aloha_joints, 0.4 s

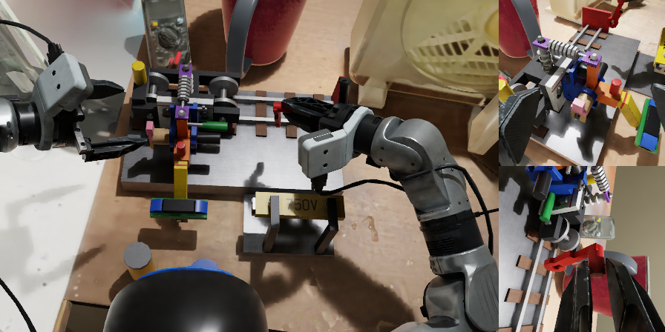R joints -51 -69 21 8 12 -24 50, 364 -122 178, 57 74 -37, 43 12 90, 12. L joints -70 65 -22 5 -54 50 -59, 347 90 184, 34 -86 -37, -93 -37 0, 81. Camera -3 -2 716, 46 -10 -88, -5 -99 9
[-1.218, 1.143, -0.386, 0.089, -0.935, 0.865, -1.032, 0.98, -0.889, -1.204, 0.365, 0.134, 0.206, -0.425, 0.865, 0.14]

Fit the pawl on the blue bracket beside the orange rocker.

[-1.218, 1.143, -0.386, 0.089, -0.935, 0.865, -1.032, 1.00, -1.193, -0.895, 0.477, 0.329, 0.351, -0.138, 1.018, 0.00]
